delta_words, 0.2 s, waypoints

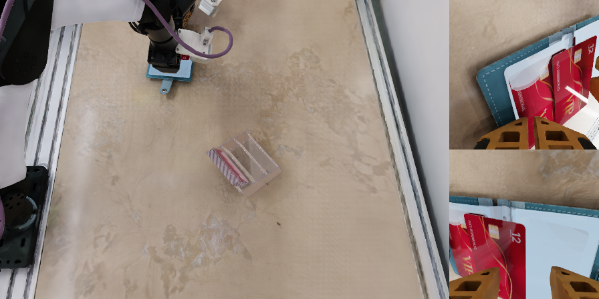R -118 720 595, 3 96 29, -8 29 -95, 35. L -114 731 689, -17 75 -63, -20 -66 -73, 0. Camera 753, 1 90 44, 100 -1 0

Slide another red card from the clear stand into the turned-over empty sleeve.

R up 1 away 5 tipaway 1 tipleft 1 open 1 L left 7 down 25 away 15 tipaway 6 cw 1 tipleft 2
